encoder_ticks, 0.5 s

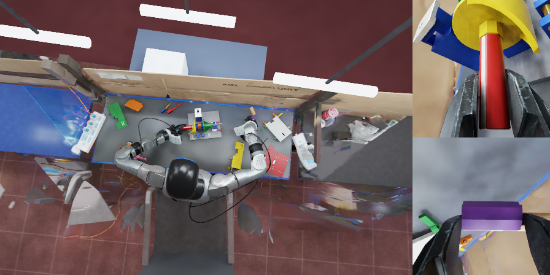R joints -66 -72 77 12 -22 -1 44, 365 -281 57, 48 -16 -86, 76 57 32, 49. L joints -33 79 -63 -18 -9 -14 3, 275 76 71, 57 -75 -34, -68 -18 -71, 19. Camera 55 -72 1270, 15 2 -99, 15 -99 0
1298,1225,2926,2188,1795,2038,2546,49,1668,2950,1327,1840,1943,1886,2088,19

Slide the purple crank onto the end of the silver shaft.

1378,1167,2837,2185,2035,2010,2456,6,1668,2950,1327,1840,1943,1886,2088,0
